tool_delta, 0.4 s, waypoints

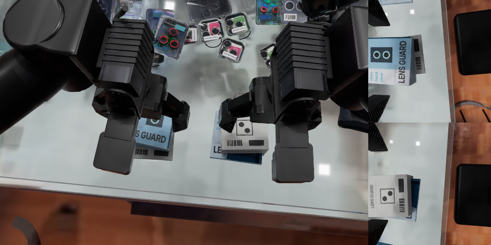R 132 702 207, -3 100 0, -100 -3 3, 103. L -68 714 223, 0 100 0, -98 0 19, 103. Camera 792, 0 95 30, 100 0 0

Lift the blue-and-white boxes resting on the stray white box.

R498504500503499495500 L498500499499500500500
